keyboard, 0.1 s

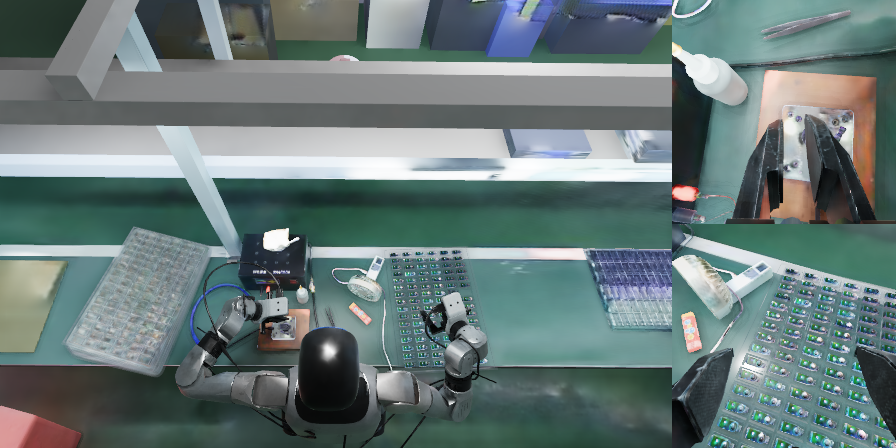R 288 1024 325, -29 60 75, 93 0 36, 82. L -138 1102 318, 64 76 11, 9 7 -99, 12. Camera 1186, 1 87 50, 100 -1 0

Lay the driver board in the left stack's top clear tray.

L> a2 s4 e4 j1
